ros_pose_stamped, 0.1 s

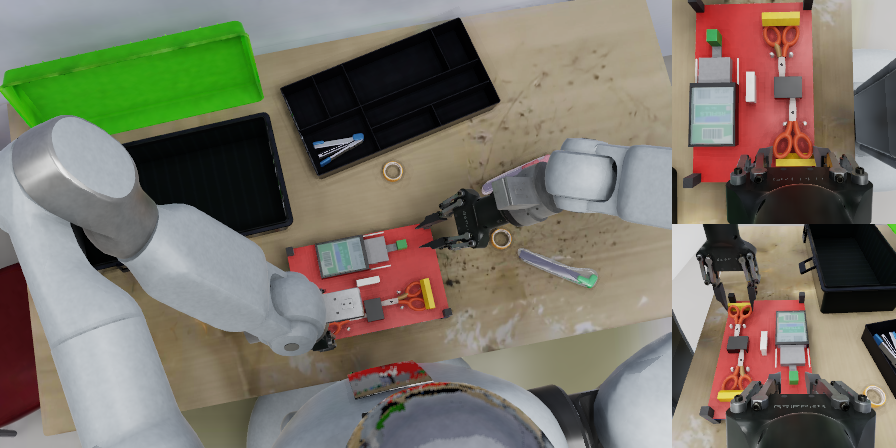R 292 -135 120, 2 67 -75, 100 -3 -1, 28. L 197 40 63, 0 -17 -98, -100 2 -1, 50. Camera 95 49 1343, 20 -4 -98, -21 -98 0
right_pose: {position: {x: 0.2916, y: -0.1355, z: 0.1196}, orientation: {x: -0.671, y: -0.650, z: -0.254, w: 0.250}}
right_gripper: {position: 0.0280}
left_pose: {position: {x: 0.1965, y: 0.0401, z: 0.0629}, orientation: {x: 0.696, y: -0.712, z: 0.063, w: 0.059}}
left_gripper: {position: 0.0496}

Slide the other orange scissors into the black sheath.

right_pose: {position: {x: 0.2916, y: -0.1356, z: 0.1195}, orientation: {x: -0.671, y: -0.650, z: -0.255, w: 0.251}}
right_gripper: {position: 0.0284}
left_pose: {position: {x: 0.1942, y: 0.0403, z: 0.0626}, orientation: {x: 0.696, y: -0.712, z: 0.063, w: 0.063}}
left_gripper: {position: 0.0081}
